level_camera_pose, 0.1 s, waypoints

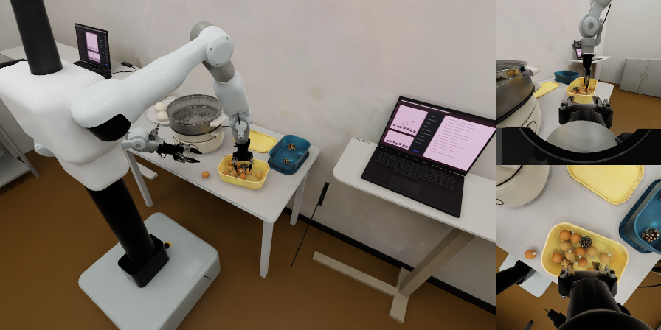R -22 856 887, 0 100 0, 100 0 4, 59. L -234 793 919, 95 31 -5, -5 -1 -100, 62. Camera 913, 0 68 74, 100 0 0
R494714472500600500600500504059 L442698480595531495495499400062

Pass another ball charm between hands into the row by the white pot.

R494719471500600501600500504060 L442698480595531496495500400063
